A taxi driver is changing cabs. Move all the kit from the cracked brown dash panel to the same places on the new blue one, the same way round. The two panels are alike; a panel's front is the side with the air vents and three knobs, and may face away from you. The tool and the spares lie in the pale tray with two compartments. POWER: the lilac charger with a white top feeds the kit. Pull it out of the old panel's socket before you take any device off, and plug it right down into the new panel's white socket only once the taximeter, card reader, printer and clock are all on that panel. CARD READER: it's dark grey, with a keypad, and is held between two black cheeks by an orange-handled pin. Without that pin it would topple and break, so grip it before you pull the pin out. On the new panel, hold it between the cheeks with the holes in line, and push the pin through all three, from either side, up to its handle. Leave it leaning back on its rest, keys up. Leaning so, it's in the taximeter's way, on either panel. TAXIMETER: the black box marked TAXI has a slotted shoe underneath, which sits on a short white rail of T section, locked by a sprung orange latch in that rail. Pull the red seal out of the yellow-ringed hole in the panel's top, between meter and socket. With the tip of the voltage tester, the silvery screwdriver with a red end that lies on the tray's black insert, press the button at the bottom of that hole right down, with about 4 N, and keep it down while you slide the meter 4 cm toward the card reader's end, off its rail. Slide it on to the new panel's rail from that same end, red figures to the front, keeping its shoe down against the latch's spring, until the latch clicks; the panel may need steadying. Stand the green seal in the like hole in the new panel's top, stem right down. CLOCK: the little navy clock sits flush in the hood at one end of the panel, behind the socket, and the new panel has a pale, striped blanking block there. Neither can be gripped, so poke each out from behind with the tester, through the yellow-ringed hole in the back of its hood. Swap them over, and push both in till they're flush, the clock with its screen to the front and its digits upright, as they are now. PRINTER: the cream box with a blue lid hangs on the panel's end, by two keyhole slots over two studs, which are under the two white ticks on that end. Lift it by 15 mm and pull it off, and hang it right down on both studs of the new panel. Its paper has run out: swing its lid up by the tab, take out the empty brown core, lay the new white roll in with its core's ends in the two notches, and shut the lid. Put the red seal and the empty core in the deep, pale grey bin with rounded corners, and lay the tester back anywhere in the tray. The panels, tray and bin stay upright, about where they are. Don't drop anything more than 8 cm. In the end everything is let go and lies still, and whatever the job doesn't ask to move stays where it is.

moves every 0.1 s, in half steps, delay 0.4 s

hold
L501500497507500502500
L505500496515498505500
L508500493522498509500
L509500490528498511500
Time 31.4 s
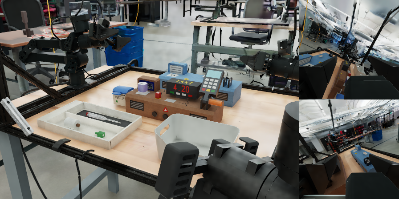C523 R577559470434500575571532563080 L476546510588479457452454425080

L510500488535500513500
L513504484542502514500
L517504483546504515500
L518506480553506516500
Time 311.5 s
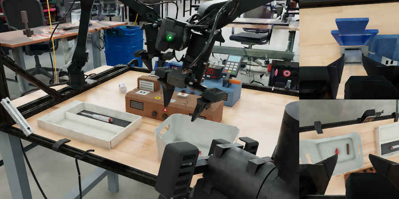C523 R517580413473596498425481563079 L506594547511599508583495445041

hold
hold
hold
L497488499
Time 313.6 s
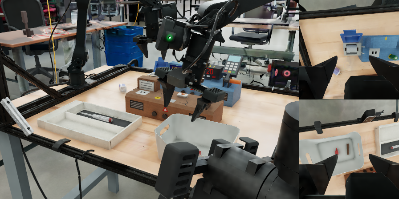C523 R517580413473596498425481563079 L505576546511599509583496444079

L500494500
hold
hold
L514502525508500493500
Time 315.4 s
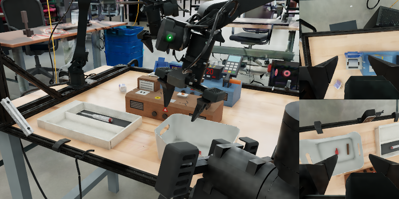C523 R517580413473596498425481563079 L511575559519596521584496445075

L503520503500500500495
L503510501500500500495
L501506502500500500495
L501506502498500501495
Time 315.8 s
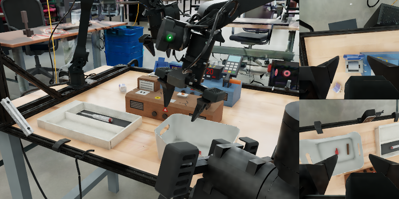C523 R517580413473596498425481563079 L512579560518596520583496445068

L500506500498500501495
L501504497500500500495
L499502498500500500495
L500500500500500500495
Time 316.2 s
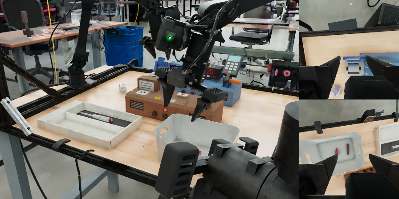C523 R517580413473596498425481563079 L513581561518596520583496445062

L500500500500500500495
L500500500500500500495
L500500500500500500495
L500500500500500500495
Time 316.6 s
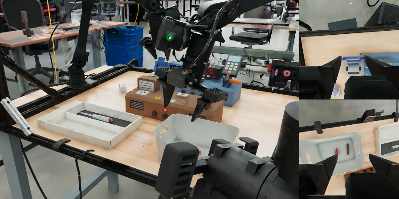C523 R517580413473596498425481563079 L513582561518596520583496445056

L500500500500500500495
L500500500500500500495
L500500500500500500495
L500500500500500500495
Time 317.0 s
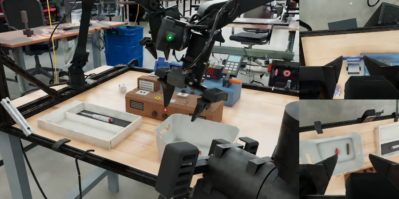C523 R517580413473596498425481563079 L513582561518596520583496445049

L500500500500500500495
L500500500500500500495
L500500500500500500495
L500500500500500500495
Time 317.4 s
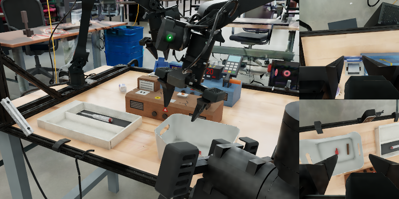C523 R517580413473596498425481563079 L513582561518596520583496445043

L500500500500500500495
L500500500500500500495
L500500500500500500495
L500500500500500500495
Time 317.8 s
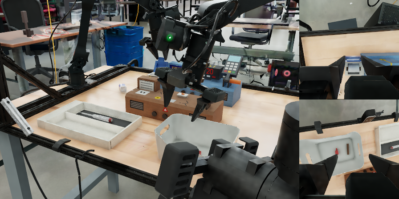C523 R517580413473596498425481563079 L513582561518596520583496445037

L500500500500500500495
L500500500500500500495
L500500500500500500508
L496498495506500498500
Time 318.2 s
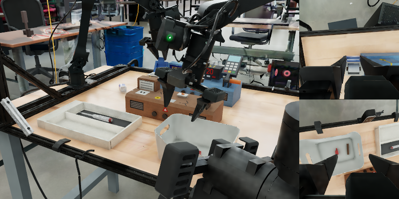C523 R517580413473596498425481563079 L513582561518596520583496445032

L494496489509500495500
L489494487511500494500
L489494487512500493500
L489496487512500493500
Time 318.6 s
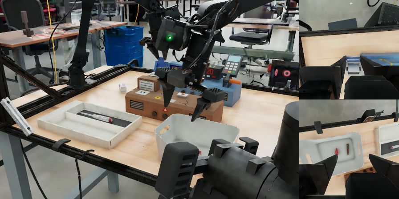C523 R517580413473596498425481563079 L513582561518596520583496445032

L488496485511498494500
L487498483511498494500
L487500482510500492500
L487502482510500492500
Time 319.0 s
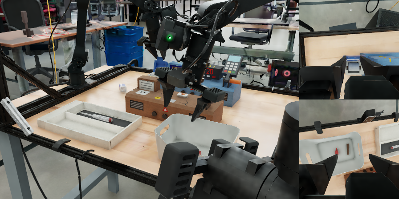C523 R517580413473596498425481563079 L511580558523593528583496445032

L488502481511498494500
L487504482511498494500
L487506483511498494500
L487506483511500494500
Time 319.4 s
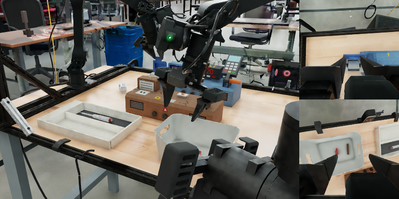C523 R517580413473596498425481563079 L509580555528590535583496444032

L489506483511500494500
L488508481511500494500
L489512483511498494500
L490512485511498494500
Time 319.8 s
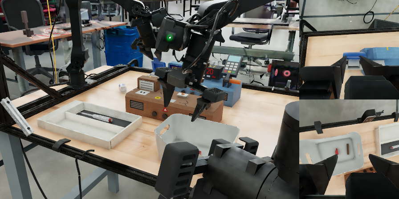C523 R517580413473596498425481563079 L506580551532585542583496445032

L488512485510498492500
L490514485510500492500
L490516485511500494500
L491518486511500494500
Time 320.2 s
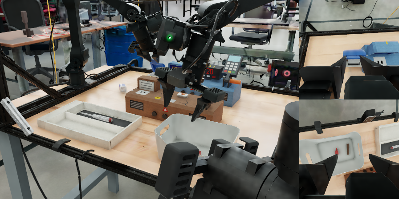C523 R517580413473596498425481563079 L504582548535580548583497445032

L492518486511500494500
L493518488511498494500
L494518489511498494500
L496512495505500496500
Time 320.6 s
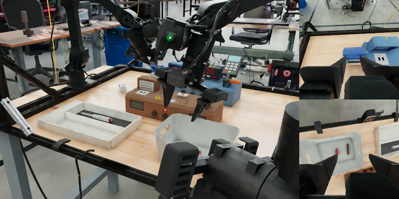C523 R517580413473596498425481563079 L502584545539574554583496444032

L497512497505500496500
L496514495507500495500
L496514495507500497500
L498512494505498496500
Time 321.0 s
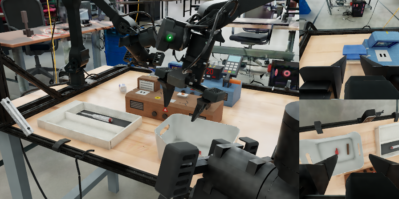C523 R517580413473596498425481563079 L501587543542568559583496445032

L499512496505498496500
L499514496505500496500
L499510496506500498500
L499510498506500498500
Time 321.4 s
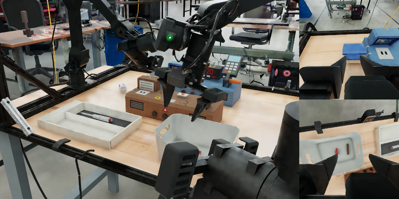C523 R517580413473596498425481563079 L500589542544565562583497444032

L499510498
L497510499503500497500
L499510498505498496500
L499510498
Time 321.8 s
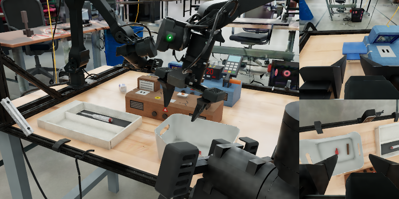C523 R517580413473596498425481563079 L500592541546561565583497444032

L499510498504500499500
L499510498506500498500
L500510500505500496500
L500510500503500497500
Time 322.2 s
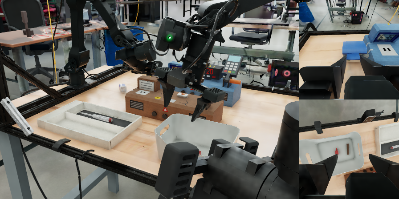C523 R517580413473596498425481563079 L500593541547558567583497445032

L499510498504500499500
L499506498
hold
hold
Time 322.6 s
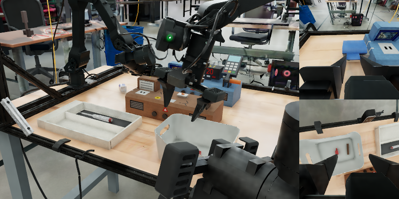C523 R517580413473596498425481563079 L500595540548555568583497445032

hold
L500500500500500500515
L500500500500500500515
L500500500500500500510
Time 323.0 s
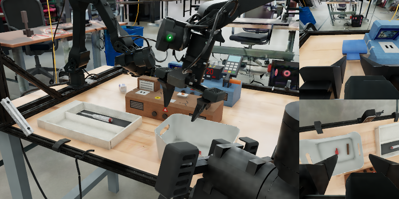C523 R517580413473596498425481563079 L500596540548554569583497445032

hold
hold
hold
hold
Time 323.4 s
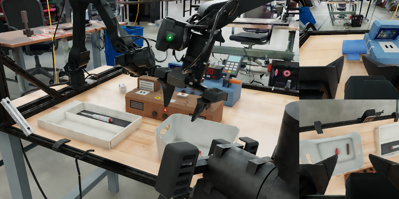C523 R517580413473596498425481563079 L500596540548554569583497445045

L495494491
L490488485
L486482480
L491490488
L493488488499500498534
L489484483499500498534
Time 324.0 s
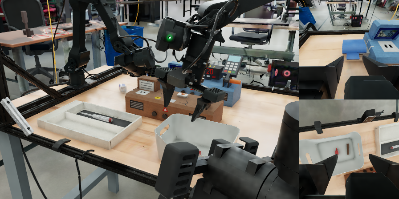C523 R517580413473596498425481563079 L499595539548554569583497444046

L487482477500500500522
L488484481497498499505
L495492491
L499496498
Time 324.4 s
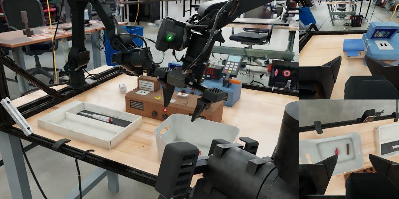C523 R517580413473596498425481563079 L497593536548554569583497444066

hold
hold
hold
L495502504498500507500
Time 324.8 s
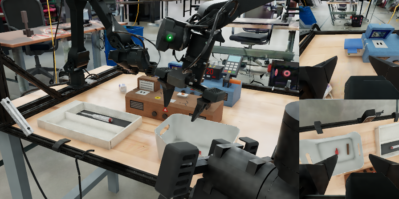C523 R517580413473596498425481563079 L495591533548554569584496445079

L481506518490496523500
L463508531477492541500
L450506532469492548500
L447500524468492544500
L460498513477494530500
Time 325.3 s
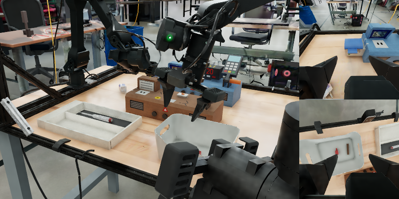C523 R517580413473596498425481563079 L494591534545557568584498446079

L482498504490498512500
hold
hold
hold
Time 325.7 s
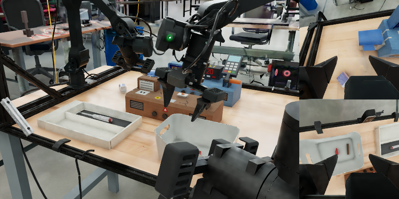C523 R517580413473596498425481563079 L485591540521579557585514450079

hold
L498502501498498501500
L491508504493494503500
L481518507483488506500
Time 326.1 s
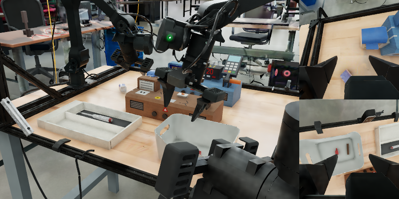C523 R517580413473596498425481563079 L484591540518581555585515450079

L472528511475482512500
L466530511466474513500
L462532506460470513500
L460530500456466513500
L459528494450464510500
L463522488447462507500
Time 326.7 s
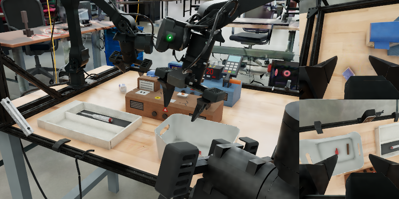C523 R517580413473596498425481563079 L480595542508589545589514457079

L468514482446462503500
L477506479446462499500
L485498478448462494500
L492492479452462492500
